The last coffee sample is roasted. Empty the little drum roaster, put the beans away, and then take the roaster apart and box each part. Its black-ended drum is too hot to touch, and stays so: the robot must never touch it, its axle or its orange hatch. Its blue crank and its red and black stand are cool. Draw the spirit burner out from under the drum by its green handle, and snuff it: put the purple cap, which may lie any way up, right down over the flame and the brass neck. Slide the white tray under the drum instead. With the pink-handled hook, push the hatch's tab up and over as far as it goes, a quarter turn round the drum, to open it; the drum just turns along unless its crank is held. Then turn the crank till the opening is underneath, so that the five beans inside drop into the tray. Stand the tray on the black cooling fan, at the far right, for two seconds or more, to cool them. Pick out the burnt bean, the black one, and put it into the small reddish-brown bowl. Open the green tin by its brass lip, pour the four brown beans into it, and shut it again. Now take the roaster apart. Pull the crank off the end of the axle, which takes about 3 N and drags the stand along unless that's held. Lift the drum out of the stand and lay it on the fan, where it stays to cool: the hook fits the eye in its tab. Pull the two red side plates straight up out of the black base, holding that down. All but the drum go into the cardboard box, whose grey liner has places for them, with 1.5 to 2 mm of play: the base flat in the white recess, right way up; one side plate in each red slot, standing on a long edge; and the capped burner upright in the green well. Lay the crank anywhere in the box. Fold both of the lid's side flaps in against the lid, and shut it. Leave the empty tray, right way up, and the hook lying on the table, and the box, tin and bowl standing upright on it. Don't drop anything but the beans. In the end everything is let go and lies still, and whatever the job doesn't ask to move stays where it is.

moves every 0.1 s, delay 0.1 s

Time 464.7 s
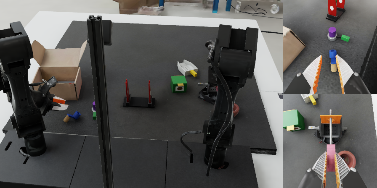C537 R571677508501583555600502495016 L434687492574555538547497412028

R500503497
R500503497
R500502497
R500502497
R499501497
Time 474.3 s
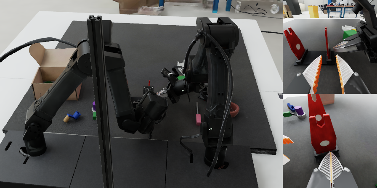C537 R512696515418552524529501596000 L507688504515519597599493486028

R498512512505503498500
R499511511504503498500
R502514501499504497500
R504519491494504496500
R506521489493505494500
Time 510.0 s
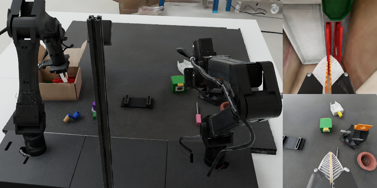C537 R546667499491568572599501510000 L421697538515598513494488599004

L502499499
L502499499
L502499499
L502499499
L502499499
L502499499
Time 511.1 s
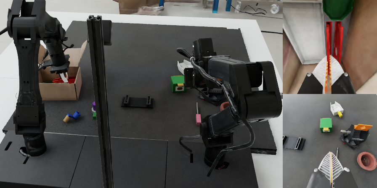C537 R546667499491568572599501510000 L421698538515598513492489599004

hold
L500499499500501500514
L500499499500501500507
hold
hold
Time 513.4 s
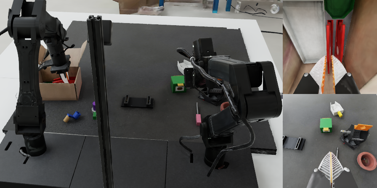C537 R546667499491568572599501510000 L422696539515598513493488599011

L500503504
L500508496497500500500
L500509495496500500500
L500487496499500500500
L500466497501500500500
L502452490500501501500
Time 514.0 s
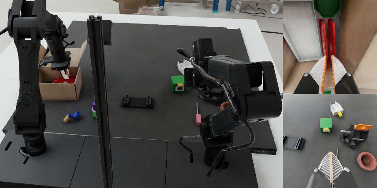C537 R546667499491568572599501510000 L422694541515598515493486599011

L503442484499502501500
L510448472499512505527
L515462464497522510527
L533477467501534513515
L544487475505542515500
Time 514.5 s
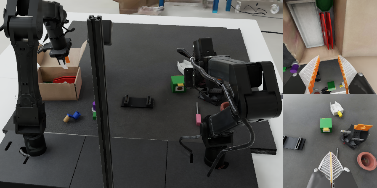C537 R546667499491568572599501510000 L427677538514597517510481598037

L550494476506545515500
L550496477507546515500
L549506479506546516500
L548514481505547516500
L549517484506547516500
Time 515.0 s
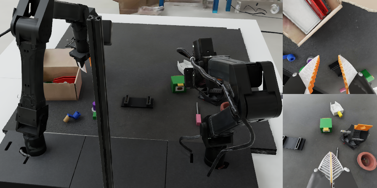C537 R546667499491568572599501510000 L452677528510598514567483572037

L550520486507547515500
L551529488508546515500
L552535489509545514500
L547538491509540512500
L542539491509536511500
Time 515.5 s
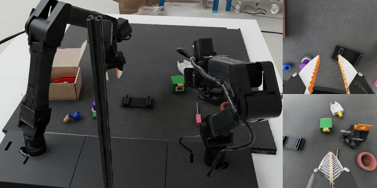C537 R546667499491568572599501510000 L476685522508598517597489520037

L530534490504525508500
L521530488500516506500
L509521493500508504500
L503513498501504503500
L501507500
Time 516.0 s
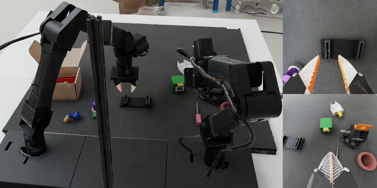C537 R546667499491568572599501510000 L485693518507598516600494497037

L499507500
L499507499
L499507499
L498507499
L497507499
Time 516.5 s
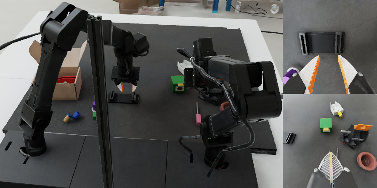C537 R546667499491568572599501510000 L486693518507598517600493496037

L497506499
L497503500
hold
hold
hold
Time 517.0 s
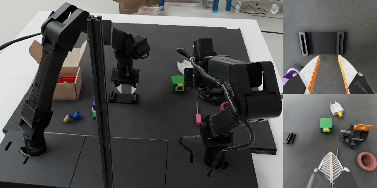C537 R546667499491568572599501510000 L485695518505598518600496496037

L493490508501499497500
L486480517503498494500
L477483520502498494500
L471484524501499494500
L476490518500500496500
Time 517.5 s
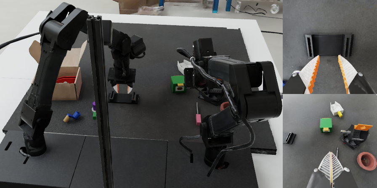C537 R546667499491568572599501510000 L477696522503598517600497498037

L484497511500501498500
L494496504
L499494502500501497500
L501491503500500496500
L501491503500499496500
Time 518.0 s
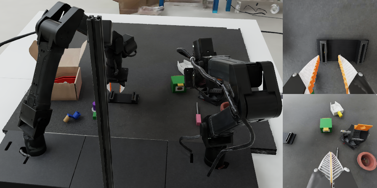C537 R546667499491568572599501510000 L473697524502599517600499496037

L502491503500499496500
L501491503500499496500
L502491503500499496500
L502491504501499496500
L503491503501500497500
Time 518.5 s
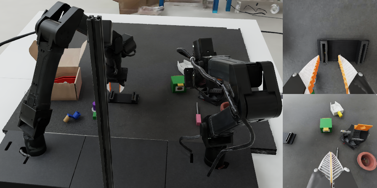C537 R546667499491568572599501510000 L472697524503599516600498497037

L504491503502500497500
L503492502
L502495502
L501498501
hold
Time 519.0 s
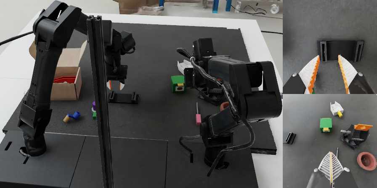C537 R546667499491568572599501510000 L473694525505598517600495497037

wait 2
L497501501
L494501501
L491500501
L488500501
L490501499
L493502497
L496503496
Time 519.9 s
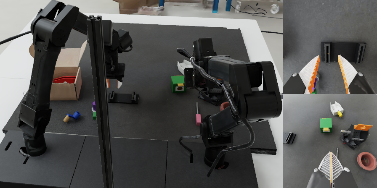C537 R546667499491568572599501510000 L471694526506598518600495498037

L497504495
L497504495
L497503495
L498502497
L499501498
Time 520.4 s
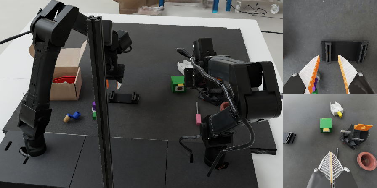C537 R546667499491568572599501510000 L470694525505598517600495497037

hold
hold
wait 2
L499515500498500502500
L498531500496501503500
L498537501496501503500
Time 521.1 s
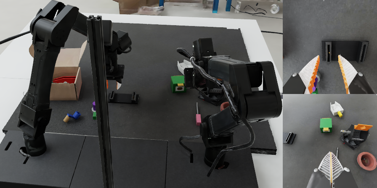C537 R546667499491568572599501510000 L471694526506598518600494497037

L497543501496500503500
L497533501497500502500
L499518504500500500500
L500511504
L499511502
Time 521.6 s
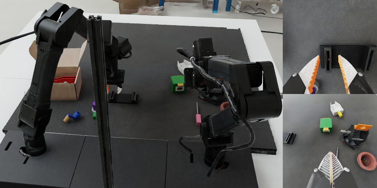C537 R546667499491568572599501510000 L471701527506598518600494496037

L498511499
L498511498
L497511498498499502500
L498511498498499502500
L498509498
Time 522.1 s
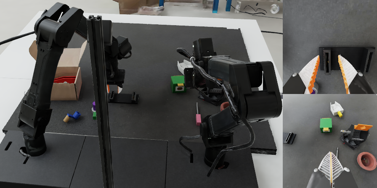C537 R546667499491568572599501510000 L471702527506598518600494496037

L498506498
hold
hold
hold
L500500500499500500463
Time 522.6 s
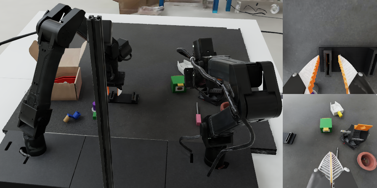C537 R546667499491568572599501510000 L470703527505598517600495496037

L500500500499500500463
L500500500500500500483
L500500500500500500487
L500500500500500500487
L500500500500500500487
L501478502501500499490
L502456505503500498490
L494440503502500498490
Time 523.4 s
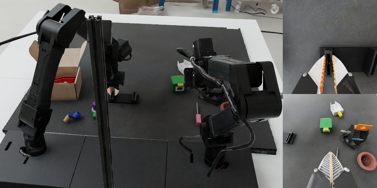C537 R546667499491568572599501510000 L470703527505599516600496496014

L486427501501500499490
L470418502501500499490
L457418500499501500490
L443427499498502500490
L435435498497503501490
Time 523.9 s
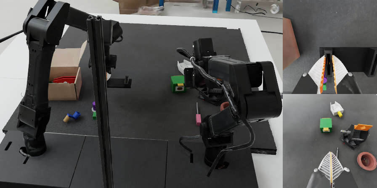C537 R546667499491568572599501510000 L458682530504599516600496501014

L430448499497503501490
L429456501498504501490
L429473502496504501490
L429486502494505501490
L432488503495505501490
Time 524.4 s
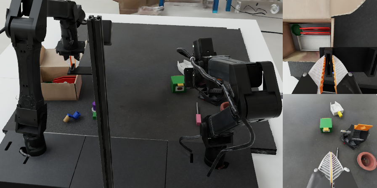C537 R546667499491568572599501510000 L426674533501600510600499508014

L434488504496504501490
L450502505497504501490
L464514505499503500490
L483519502499504500490
L494519501500503500490
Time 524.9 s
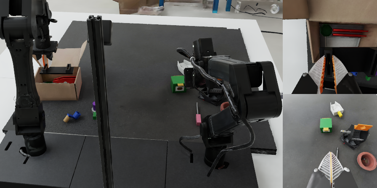C537 R546667499491568572599501510000 L403677534499600505599501511014

L500511501501503499490
L501503503502502499490
L501497504502502499490
L501496504
L501496502
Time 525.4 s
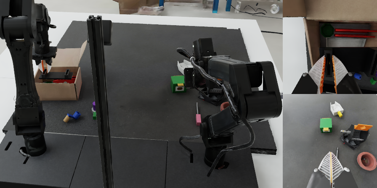C537 R546667499491568572599501510000 L403681533499600504600501510014

L501496503
L501496503
L501496502
L501496502
L501496502
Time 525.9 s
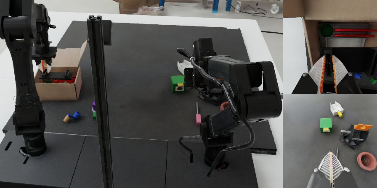C537 R546667499491568572599501510000 L403681534500600504600500508014

L500496502
L500496502
L500496502
L500497502
L500498501
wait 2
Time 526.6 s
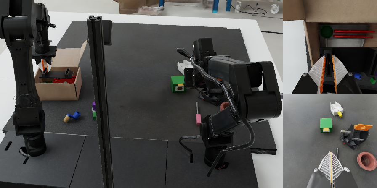C537 R546667499491568572599501510000 L403681534500600505600500508014

hold
L499505500501500502490
L498511500502501503490
L500521500502502503490
L502529497501503503490
L503532497501503503490
L502533499501502503490
L501533500500501503490
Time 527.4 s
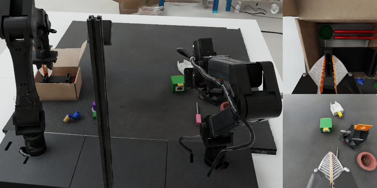C537 R546667499491568572599501510000 L403687533500600507600500507014

L501534500499501503490
L501533496498501502490
L501531493497501501490
L501524493497501501490
L502518494497501501490
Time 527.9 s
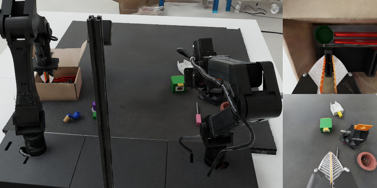C537 R546667499491568572599501510000 L403695534500600507600500507014

L502514494498501501490
L502513493497501501490
L501513492497501502490
L502513492497501502490
L501512493497501501490
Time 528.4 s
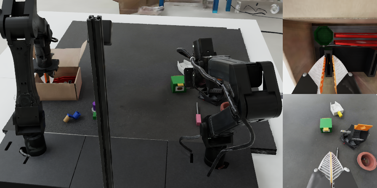C537 R546667499491568572599501510000 L403696534500600507600500507014

L501508496
L501503499
hold
hold
hold
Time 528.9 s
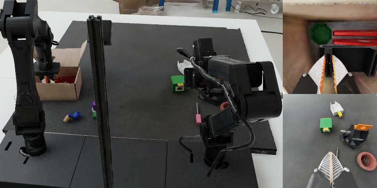C537 R546667499491568572599501510000 L404699533500600505600500506014

L498500499
hold
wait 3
L504497506502499500490
L508494512503497500490
L510494514503497500490
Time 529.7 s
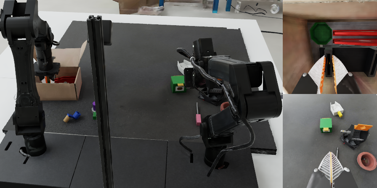C537 R546667499491568572599501510000 L404699533499600505600501506014

L511494516504497500490
L507499510503497500490
L508505504502498499490
L504499508507499496490
L500492510511499494490
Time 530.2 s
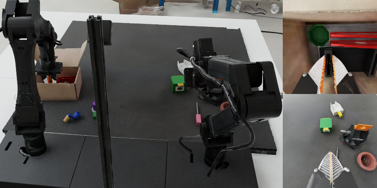C537 R546667499491568572599501510000 L405699534497600506600503506014

L500499504508499495490
L500504499505500496490
L501503499503500497490
L501502499502500497490
hold
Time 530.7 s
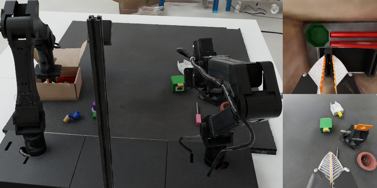C537 R546667499491568572599502510000 L405701533499599510600500506014

hold
hold
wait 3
L502500499501500498514
L502500499501500498509
L502500499501500498507
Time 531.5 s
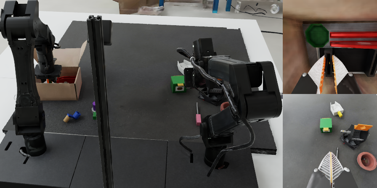C537 R546667499491568572599502510000 L405702533500600510600500506024

L501497503
L500496504
L501496503
L500496503
L500496502
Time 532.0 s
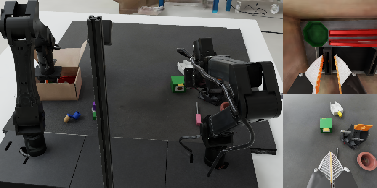C537 R546667499491568572599502510000 L406702533501599510600499506023

L499496502
L499496502
L499496502
L499497502
L499497502
L499497502
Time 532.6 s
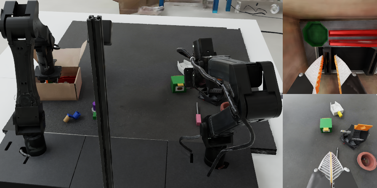C537 R546667499491568572599502510000 L406702533501599510600498506023

L500498502
L500498502
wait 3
L500499502
hold
hold
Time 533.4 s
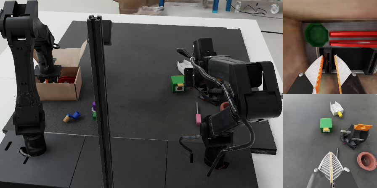C537 R546667499491568572599502510000 L406701533501599511600498506023

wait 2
L500488499499500500500
L500476499498500500500
L501461495497500500500
L502453486494500500500
L513450477493499500513
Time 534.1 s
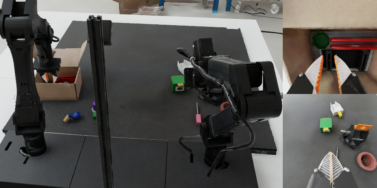C537 R546667499491568572599502510000 L405690538501599516600498506023

L524450472492499499513
L537471458493497501508
L547492448493496502500
L554509429490495503500
L553518419487493504500
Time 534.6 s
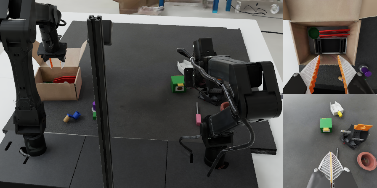C537 R546667499491568572599502510000 L421675527503598518600496504035

L553519425490492503500
L553518434495491503500
L549524441497491502500
L547530446499491502500
L537537454498492503500
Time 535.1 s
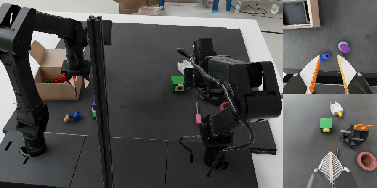C537 R546667499491568572599502510000 L447681501505599511600495502035

L530540462498494504500
L518531474499495503500
L510523481499497502500
L501517489499497503500
L496514492499498503500
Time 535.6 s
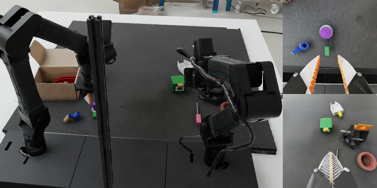C537 R546667499491568572599502510000 L458688491508599511600492502035

L493513493498498504500
L492513492498499505500
L492512492498499505500
L492512492498499505500
L493511493498499505500
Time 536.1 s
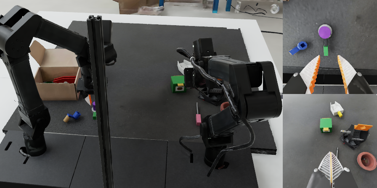C537 R546667499491568572599502510000 L458689490508599511600492503035

L495508496499499504500
L496505499500499503500
L497503500
L498501501
hold
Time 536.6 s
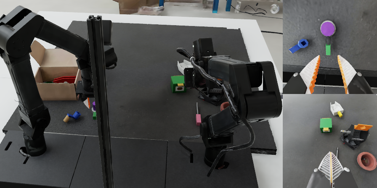C537 R546667499491568572599502510000 L456691489505599510600495505035

hold
hold
hold
L500506503
L499513507500498499500
L499520509501498498500
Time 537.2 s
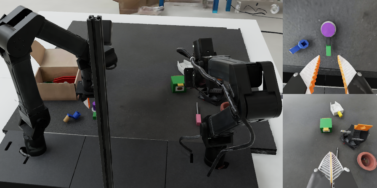C537 R546667499491568572599502510000 L456692490504599510600495505035

L500523510502499498500
L500521507501500498500
L501518504500500499500
L501510503
L501504503
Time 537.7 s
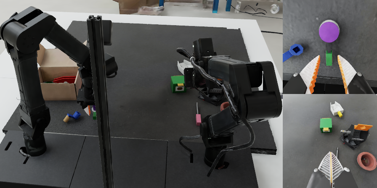C537 R546667499491568572599502510000 L456701490503600509600496506035

L501501503
hold
hold
hold
L498500500
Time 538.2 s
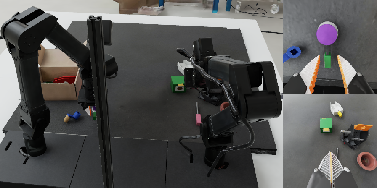C537 R546667499491568572599502510000 L456701491504599510600495506035

hold
hold
hold
hold
hold
